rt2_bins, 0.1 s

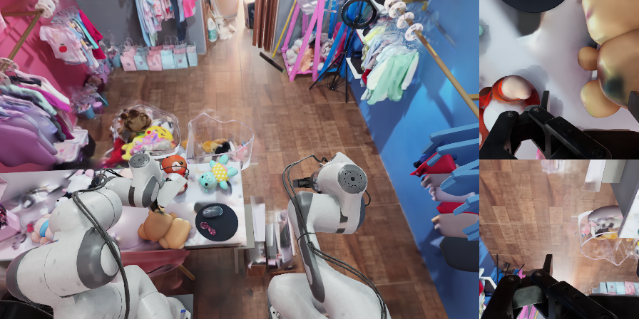R 345 -311 412, 48 0 -88, -1 100 0, 88. L 435 263 158, 5 -3 -100, -81 59 -5, 84. Camera -136 -31 1270, 57 -3 -82, -6 -100 0

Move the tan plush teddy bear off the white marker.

0 128 128 128 128 128 128 0 128 132 126 128 127 124 12
